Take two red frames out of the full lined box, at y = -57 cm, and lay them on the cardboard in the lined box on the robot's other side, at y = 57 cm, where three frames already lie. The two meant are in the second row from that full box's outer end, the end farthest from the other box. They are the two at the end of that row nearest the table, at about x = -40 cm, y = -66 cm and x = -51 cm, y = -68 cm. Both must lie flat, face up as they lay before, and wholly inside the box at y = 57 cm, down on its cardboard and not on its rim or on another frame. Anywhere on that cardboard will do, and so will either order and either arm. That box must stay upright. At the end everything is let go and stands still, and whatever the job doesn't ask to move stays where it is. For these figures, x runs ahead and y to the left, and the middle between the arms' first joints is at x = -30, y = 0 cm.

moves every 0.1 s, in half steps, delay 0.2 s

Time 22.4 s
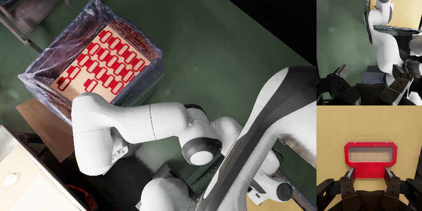C579 R617814211499600500433499574053e530692264 L580643269503600501433503426085e498606184

R503510500
R503508500e501498486
R500500500
R500500500
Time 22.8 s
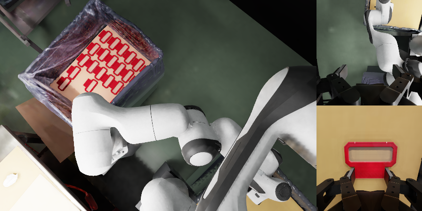C579 R617816211499600500433500574053e530693263 L580643269503600501433503426085e498606184

hold
hold
hold
Re500506508
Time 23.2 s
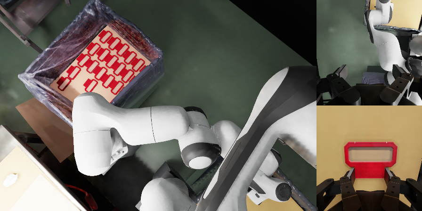C579 R618816211499600500433499574053e530692262 L580643269503600501433503426085e498606184

R499500499499500501533
R499500501500500500532
R501494501500500500532e500486492
R500488497500500500526e502480490
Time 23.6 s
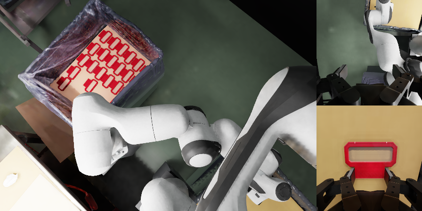C579 R617816211499600500433500574056e530693262 L580643269503600501433503426085e498606184

R501464499500500500518
R499446501500500500509
R489416518
R482394527
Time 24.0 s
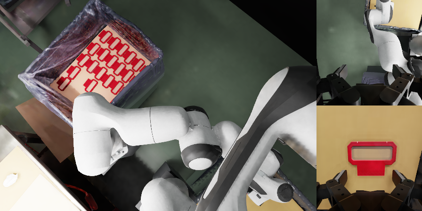C579 R618810211500600500433500574085e530685263 L580643269503600501433503426085e498606184

R467406546
R459432556
R455464557
R461470552
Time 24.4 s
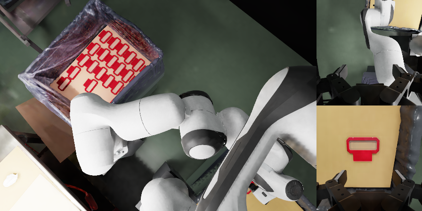C579 R614793218499600500433499574085e529670271 L580643269503600501433503426085e498606184

R475478528
R473480530
R468484539
R474486537
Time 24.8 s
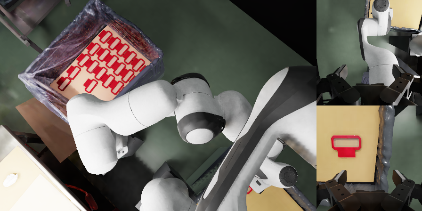C579 R607787228499600500433499574085e525659281 L580643269503600501433503426085e498606184

R475486538
R468488537
R456486553
R456486562
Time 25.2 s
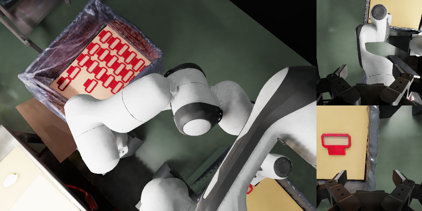C579 R601785237498600500433499574085e521653287 L580643269503600501433503426085e498606184

R458492555
R458492546
R458490549
R456490553
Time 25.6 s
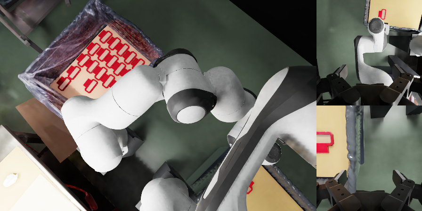C579 R593784249499600499432499574085e516647293 L580643269503600501433503426085e498606184

R455492552
R460492545
R475494526
R481494520
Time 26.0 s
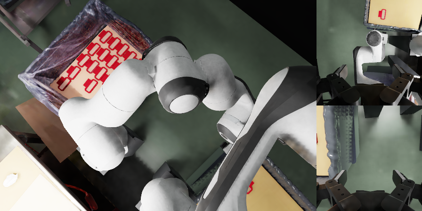C579 R584782260499600499432500574085e510641298 L580643269503600501433503426085e498606184

R481496517
R478494523
R482496519
R488496511
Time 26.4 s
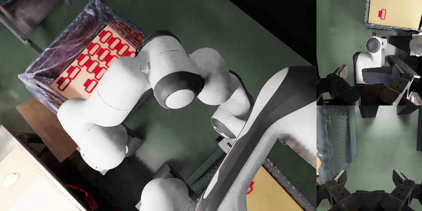C579 R579782266499600499432500574085e506638301 L580643269503600501433503426085e498606184

R493496507
R491496508
R491496508
R491498508
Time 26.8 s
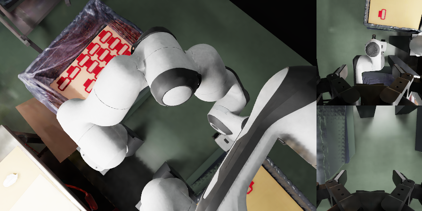C579 R577781269499600499432500574085e504636302 L580643269503600501433503426085e498606184

R491496508
R496498504
R497498500
R502498496
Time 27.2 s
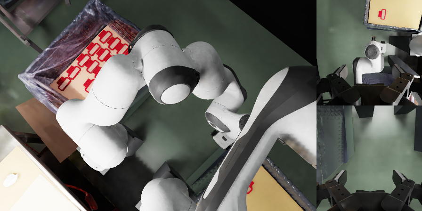C579 R575781271499600499432500574085e503636303 L580643269503600501433503426085e498606184

R502498496
R502498496
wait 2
R487498515
R473496530500498500500
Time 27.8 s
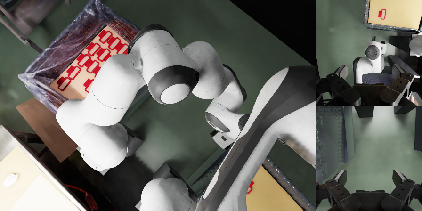C579 R575781271499600499433500574085e502635303 L580643269503600501433503426085e498606184

R457494547500494500500
R452494551500494500500
R451496550500494500500
R451496547499492499500
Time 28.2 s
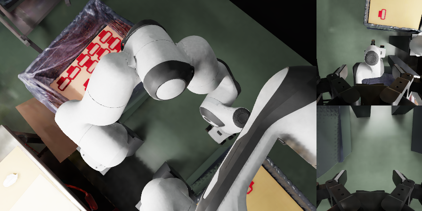C579 R569780278499600500431499572085e498633305 L580643269503600501433503426085e498606184

R449496548499490499500
R449494548500490500500
R451494547501488499500
R451496547501488499500
